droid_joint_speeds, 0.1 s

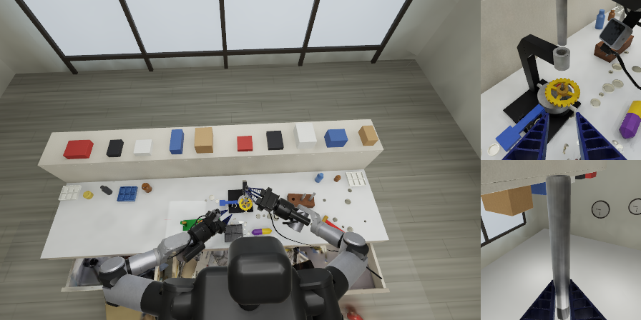R joints -39 -56 61 -91 -34 -40 111, 439 -31 289, 49 86 12, -87 49 -1, 15. L joints -25 72 -58 -129 -21 19 16, 361 65 187, 61 -70 -38, -76 -65 0, 30. Camera 31 19 1317, 49 -2 -87, -5 -100 0

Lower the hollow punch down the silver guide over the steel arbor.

[0.01, 0.05, 0.02, 0.07, 0.01, -0.04, 0.00, 1.00, 0.00, 0.00, 0.00, 0.00, 0.00, 0.00, 0.00, 0.71]
